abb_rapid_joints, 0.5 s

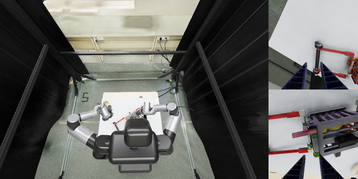R joints -82 -49 102 -105 112 -41 -30, 325 -62 137, 2 22 -98, -43 88 19, 29. L joints -67 79 -84 -121 76 67 -10, 253 271 192, -5 7 -100, 60 -79 -8, 28. Camera 40 -1 1440, 42 -1 -91, -2 -100 1
T_ROB_R: MoveAbsJ [-82.2,-48.6,101.6,-104.5,112.1,-40.8,-30.2], vmax, fine, tool0;
T_ROB_R: g_MoveTo 28.8;
T_ROB_L: MoveAbsJ [-66.7,79.0,-83.9,-121.5,76.2,66.8,-10.5], vmax, fine, tool0;
T_ROB_L: g_MoveTo 28.2;

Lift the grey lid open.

T_ROB_R: MoveAbsJ [-84.6,-47.4,102.0,-104.5,106.3,-39.8,-52.8], vmax, fine, tool0;
T_ROB_R: g_MoveTo 28.3;
T_ROB_L: g_MoveTo 28.1;
